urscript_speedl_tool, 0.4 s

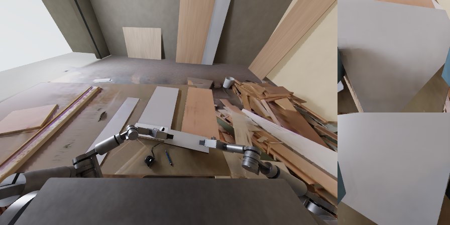R 272 637 321, -41 76 50, 89 47 1, 81. L 1 632 385, 79 58 20, 58 -58 -57, 82. Base. Camera 740, 1 71 71, 100 -1 0

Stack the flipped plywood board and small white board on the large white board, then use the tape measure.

speedl(in_tool([0.029, -0.194, 0.135, 0.03, -0.03, -0.05]), a=5) # right
rq_move(3) # right
speedl(in_tool([0.010, -0.169, -0.164, 0.04, 0.05, -0.03]), a=5) # left
rq_move(2) # left
set_base([0.000, 0.000, 0.000])
